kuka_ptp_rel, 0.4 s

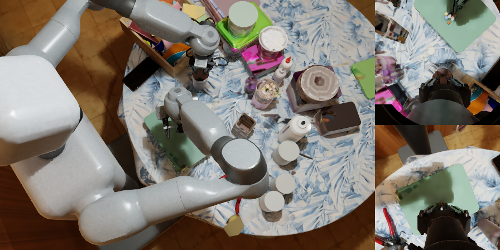R joints 37 69 -98 108 10 -18 -53, 341 -24 80, 0 0 -100, 42 91 0, 9. L joints -27 -66 83 -74 -3 4 67, 532 107 102, -1 0 -100, -71 71 0, 22. Camera 150 -333 1393, 16 22 -96, 81 -59 0

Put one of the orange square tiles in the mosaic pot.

R: PTP_REL {A1 3.58, A2 -2.23, A3 0.98, A4 0.65, A5 1.24, A6 2.81, A7 -2.51}
R: GRIP(5.0)
L: PTP_REL {A1 -2.22, A2 0.77, A3 -0.78, A4 -1.66, A5 -0.93, A6 0.37, A7 2.01}
L: GRIP(21.7)
